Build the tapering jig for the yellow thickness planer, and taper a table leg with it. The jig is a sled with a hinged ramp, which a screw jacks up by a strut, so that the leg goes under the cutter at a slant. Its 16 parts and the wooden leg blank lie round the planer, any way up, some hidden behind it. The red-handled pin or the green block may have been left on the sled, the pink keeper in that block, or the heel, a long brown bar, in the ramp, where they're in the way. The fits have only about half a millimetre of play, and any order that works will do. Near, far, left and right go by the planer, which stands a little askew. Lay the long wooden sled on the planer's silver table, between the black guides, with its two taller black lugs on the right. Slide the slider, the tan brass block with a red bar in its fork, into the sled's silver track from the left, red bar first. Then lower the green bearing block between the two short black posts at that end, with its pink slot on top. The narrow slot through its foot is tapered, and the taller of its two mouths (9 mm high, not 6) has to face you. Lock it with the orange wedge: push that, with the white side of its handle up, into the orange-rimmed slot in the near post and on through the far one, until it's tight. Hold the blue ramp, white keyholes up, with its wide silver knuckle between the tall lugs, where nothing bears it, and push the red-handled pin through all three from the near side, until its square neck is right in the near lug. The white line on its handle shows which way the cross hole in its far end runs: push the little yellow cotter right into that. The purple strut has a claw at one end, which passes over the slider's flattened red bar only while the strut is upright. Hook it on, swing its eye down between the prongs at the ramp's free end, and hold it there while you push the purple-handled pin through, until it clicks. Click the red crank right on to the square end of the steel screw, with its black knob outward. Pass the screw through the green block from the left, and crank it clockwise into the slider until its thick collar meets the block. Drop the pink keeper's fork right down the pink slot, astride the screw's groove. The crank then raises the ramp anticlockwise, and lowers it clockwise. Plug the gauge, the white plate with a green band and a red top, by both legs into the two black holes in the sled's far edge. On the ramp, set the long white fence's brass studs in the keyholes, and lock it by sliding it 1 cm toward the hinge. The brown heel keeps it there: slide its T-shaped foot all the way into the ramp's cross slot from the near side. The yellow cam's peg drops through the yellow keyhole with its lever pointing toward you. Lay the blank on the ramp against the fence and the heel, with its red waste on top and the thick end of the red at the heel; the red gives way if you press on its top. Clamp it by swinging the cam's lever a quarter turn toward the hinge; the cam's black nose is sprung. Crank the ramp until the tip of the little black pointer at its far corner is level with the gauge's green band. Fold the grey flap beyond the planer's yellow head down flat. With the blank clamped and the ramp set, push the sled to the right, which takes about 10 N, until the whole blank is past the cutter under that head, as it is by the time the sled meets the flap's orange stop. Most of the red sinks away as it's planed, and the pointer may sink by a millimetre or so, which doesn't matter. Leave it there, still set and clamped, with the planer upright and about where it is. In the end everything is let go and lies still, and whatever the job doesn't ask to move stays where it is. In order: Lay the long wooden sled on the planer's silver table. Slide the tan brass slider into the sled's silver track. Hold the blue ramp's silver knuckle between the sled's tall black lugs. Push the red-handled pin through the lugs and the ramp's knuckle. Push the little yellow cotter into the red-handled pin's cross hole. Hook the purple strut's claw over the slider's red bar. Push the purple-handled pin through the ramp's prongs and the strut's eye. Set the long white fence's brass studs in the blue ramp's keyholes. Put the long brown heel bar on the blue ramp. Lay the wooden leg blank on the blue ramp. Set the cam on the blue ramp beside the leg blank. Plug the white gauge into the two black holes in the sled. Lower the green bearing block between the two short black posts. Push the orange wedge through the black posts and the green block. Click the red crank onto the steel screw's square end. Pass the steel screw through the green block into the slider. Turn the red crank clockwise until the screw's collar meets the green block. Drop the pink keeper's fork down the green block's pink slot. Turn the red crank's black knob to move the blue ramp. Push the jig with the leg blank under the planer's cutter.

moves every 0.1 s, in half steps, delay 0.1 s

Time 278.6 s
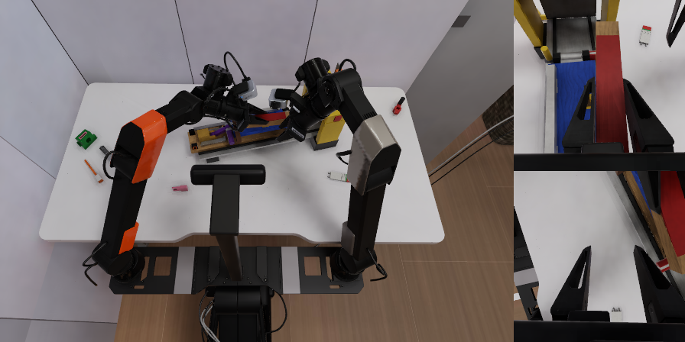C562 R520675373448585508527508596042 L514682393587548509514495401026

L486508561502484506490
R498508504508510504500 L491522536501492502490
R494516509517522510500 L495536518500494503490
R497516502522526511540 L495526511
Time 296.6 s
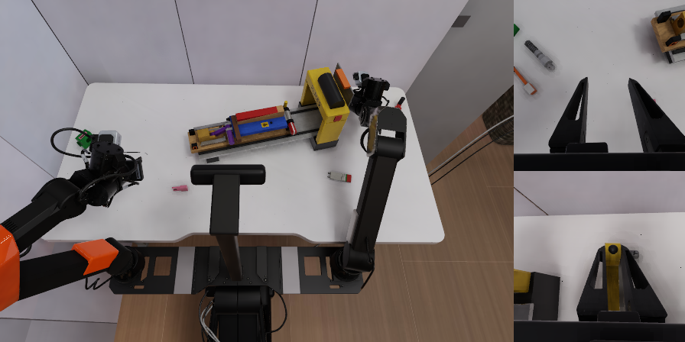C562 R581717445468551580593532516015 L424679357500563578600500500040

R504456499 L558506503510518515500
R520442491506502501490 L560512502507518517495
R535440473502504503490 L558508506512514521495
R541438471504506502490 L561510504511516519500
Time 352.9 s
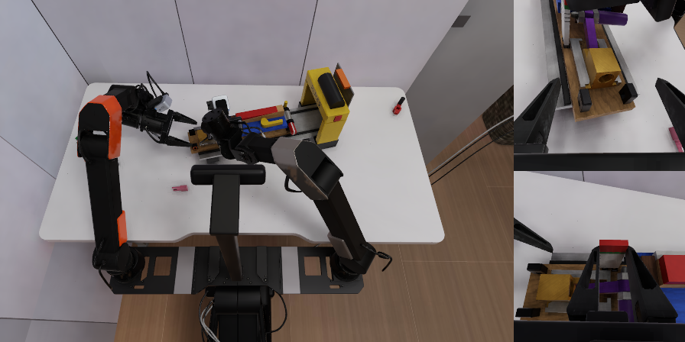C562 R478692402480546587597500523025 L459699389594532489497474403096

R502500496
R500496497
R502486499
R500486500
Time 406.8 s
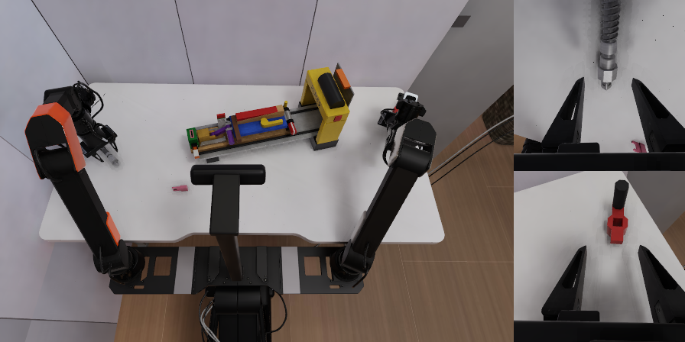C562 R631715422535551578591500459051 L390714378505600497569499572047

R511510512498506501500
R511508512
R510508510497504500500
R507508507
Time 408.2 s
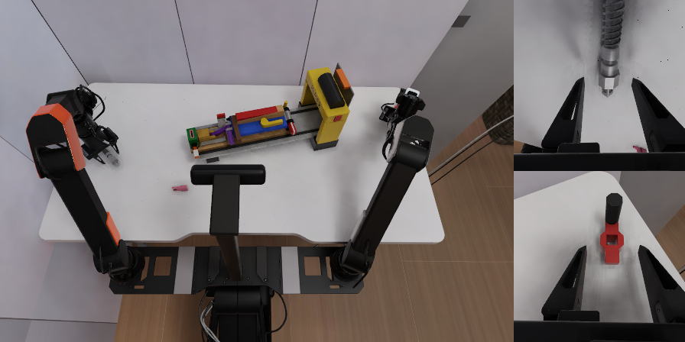C562 R634719428538553576589500455051 L390718378505600497569499572047

R507510510500502500492 L502516499499502498493
R508510511500500500495 L502516499498500501495
R508512511 L502516499
R507510510 L502514499
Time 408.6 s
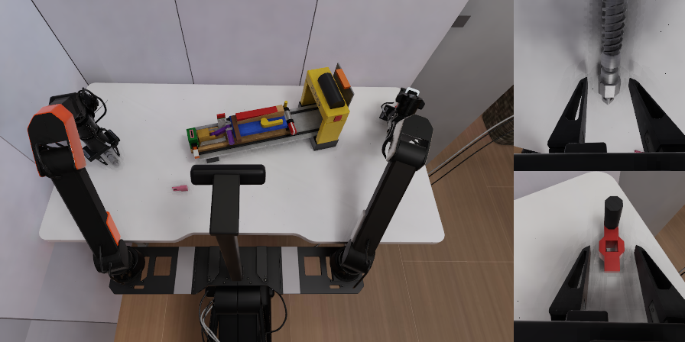C562 R636720430539553575589500454043 L390721378505600497570499572040

R505508504498500501460 L502508499500500500460
R503504500500500500460 L502504499500500500460
R502500499500500500473 L502500499500500500475
R502500499500500500478 L502500499500500500479
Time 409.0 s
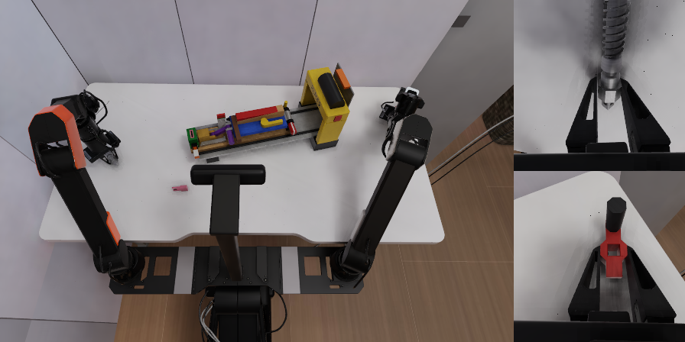C562 R636721431539553575589500454024 L390722378505600497570499572022

R502500499500500500478 L502500499498500501479
R500500500500500500478 L502500499498500501479
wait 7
R500474500
R498450501500498497490
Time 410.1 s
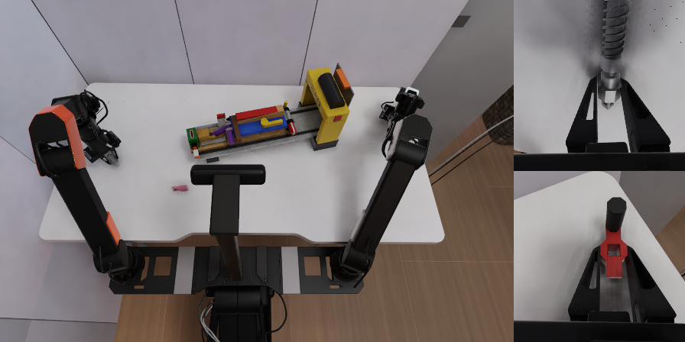C562 R636721431539554575589500454024 L390722378505600497570499572022

R489426505507488495490
R480410514514480492490
R481418511513482494490
R480420502511482492490
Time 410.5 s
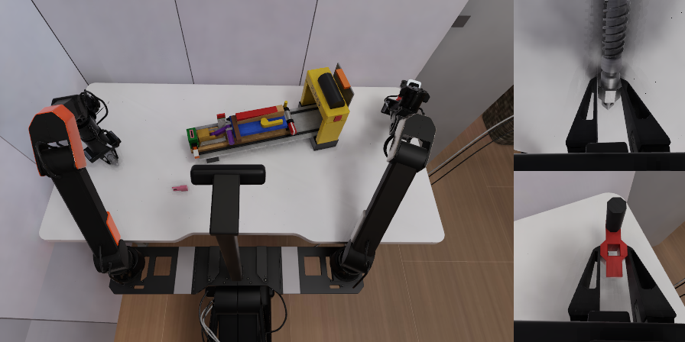C562 R632709432532550581593500464024 L390722378505600497570499572022

R478418496513478491490
R478418493514478492490
R478418486513480491490
R476418480512480489490
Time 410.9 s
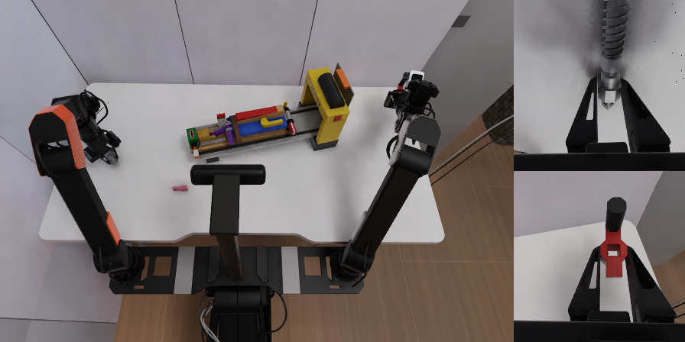C562 R627696432520543588598497479024 L390722378505600497570499572022

R475418478511478492490
R475420471513478491490
R475422464512480489490
R473424461511480488490
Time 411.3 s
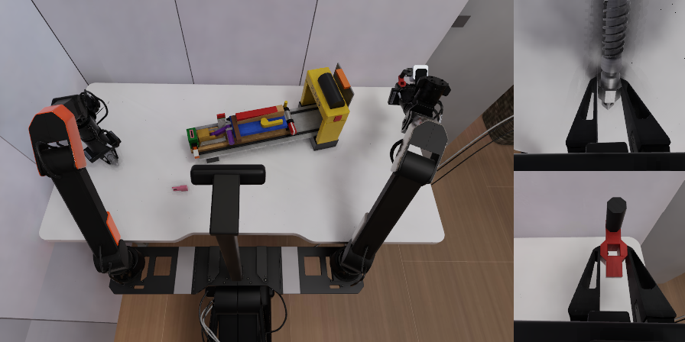C562 R622683427508536593600492495024 L390722378505600497570499572022

R483444473509488492490
R481450469509490492490
R471450459509484492490
R466444451510480490490
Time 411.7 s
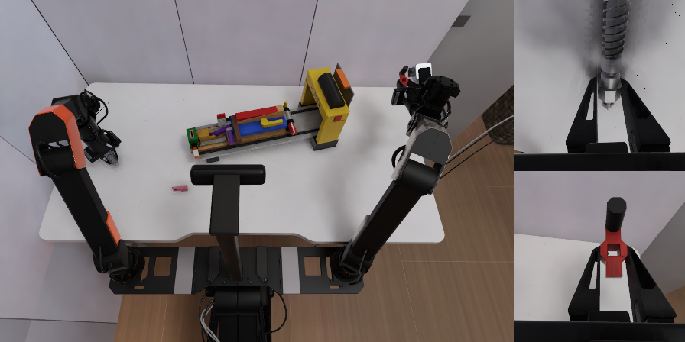C562 R617675421499532595599487506024 L390722378505600497570499572022

R479450463509488492490
R475456461508490490490
R462460453506486488490
R456458443509484489490
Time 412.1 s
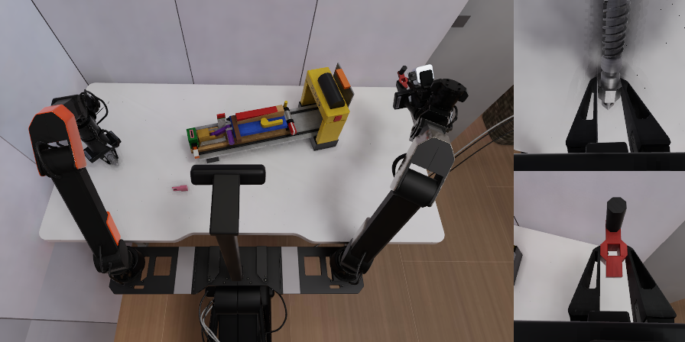C562 R611668414491528596597480515024 L390722378505600497570499572022

R471460459509490492490
R467468460508490490490
R454474454506486488490
R444474444506484488490
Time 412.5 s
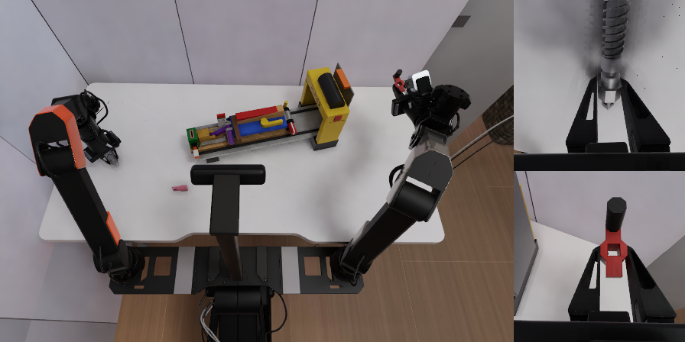C562 R604663406484525595593473523024 L390722378505600497570499572022

R460474460508490490490
R457480462508492490490
R443490457507490485490
R433494449506488484490
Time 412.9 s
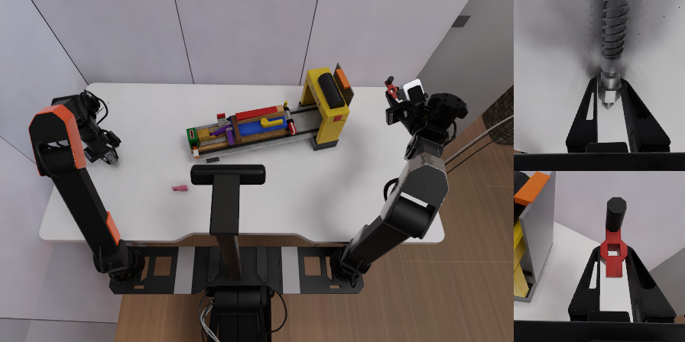C562 R595662398479524595589465529024 L390722378505600497570499572022

R456486465508492490490
R457494469506496488490
R444508468504496485490
R428514460504494485490
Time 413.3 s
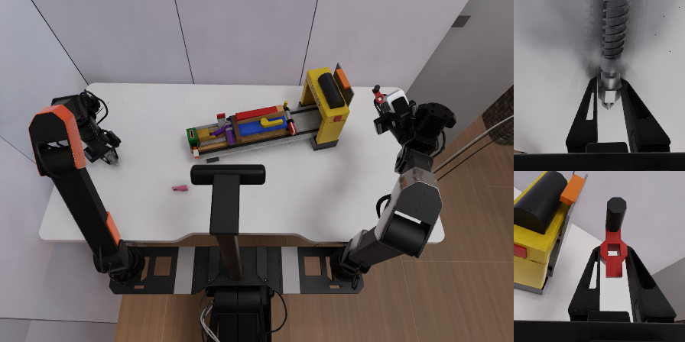C562 R585663392477524594585457532024 L390722378505600497570499572022

R451500471506494488490
R452502473506496488490
R445512473506500484490
R427522468505498482490
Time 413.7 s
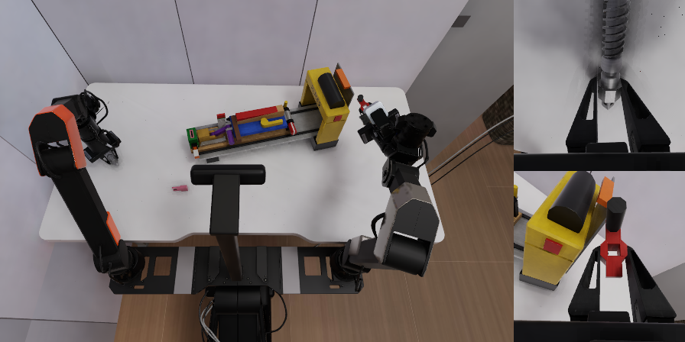C562 R575666387478524595580448531024 L390722378505600497570499572022

R448508475506498488490
R449504472509500489490
R445508470511508485490
R425512462511504485490
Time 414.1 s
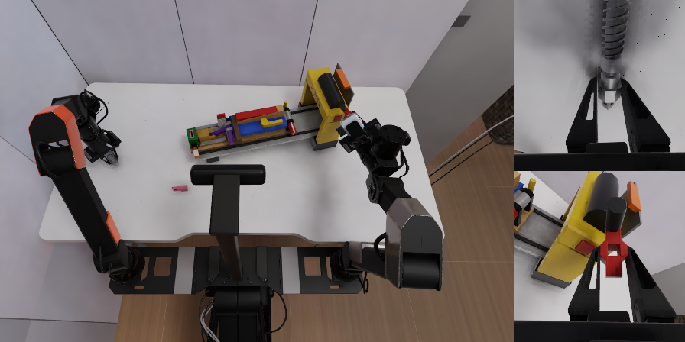C562 R565669383485522596575439526024 L390722378505600497570499572022

R447506473508500490490
R451500468510500493490 L500486500
R451496461514508492490 L501472502
R431498450516506491490 L502460503502502499490
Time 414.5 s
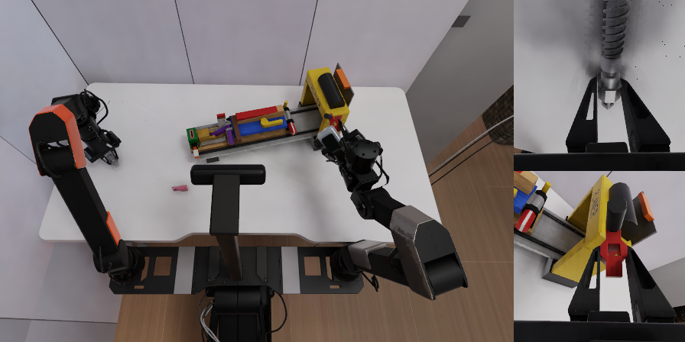C562 R556670377492516598571432517024 L390721377505600495570500572022

R453498467511502495490 L501468504
R443506481506486491490 L525474507507506493490
R436510489505484482490 L549476507510514486490
R428514487505482482490 L557476509510518483490
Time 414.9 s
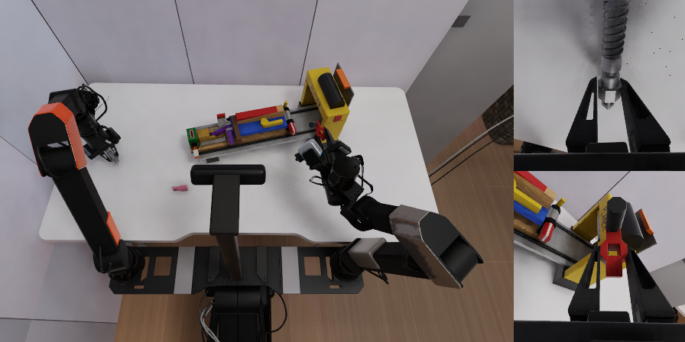C562 R545669371489509599565426514024 L395717379510599496573495569022

R426516488503482481490 L559472508510518483490
R424518489502480479490 L561472507509518482490
R427516490503480481490 L559472508510516483490
R429514489505482482490 L559468505510518483490
